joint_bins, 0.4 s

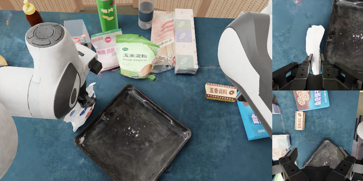R joints 1 -40 0 -154 0 113 45, 328 -245 304, -1 1 -100, -100 -1 1, 85. L joints 7 -26 -25 -168 -18 143 -18, 315 170 147, -1 0 -100, -48 -88 0, 16. Camera 41 -11 853, 41 2 -91, 5 -100 0

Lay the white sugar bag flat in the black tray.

128 128 128 128 128 128 128 255 129 100 134 141 131 87 129 48
